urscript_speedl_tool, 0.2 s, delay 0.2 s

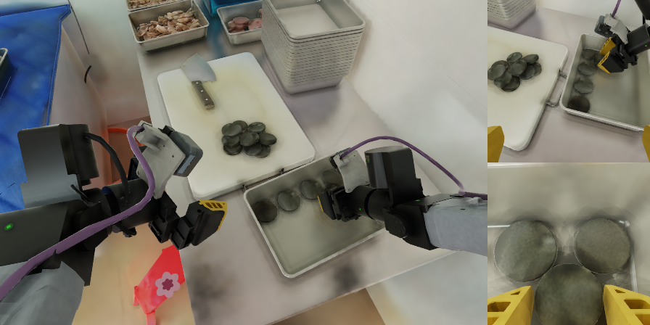R 195 568 321, -28 76 59, 91 0 42, 44. L -71 375 229, 68 48 55, 64 -2 -77, 93. Camera 593, -1 81 58, 100 1 0

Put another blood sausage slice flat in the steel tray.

speedl(in_tool([0.024, -0.010, -0.022, 0.00, 0.07, -0.02]), a=5) # right
rq_move(97) # right
speedl(in_tool([0.000, 0.000, 0.000, 0.00, 0.00, 0.00]), a=5) # left
rq_move(0) # left
